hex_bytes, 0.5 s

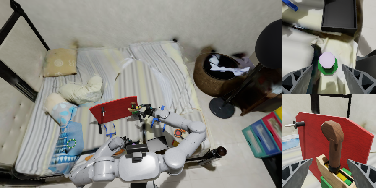R -45 1166 610, -87 22 45, 46 -1 89, 53. L -120 1375 331, 47 87 17, 34 0 -94, 45. Camera 1524, -2 84 55, 100 2 0

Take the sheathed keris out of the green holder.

81485882A7D681481D5B780080080080080080072F
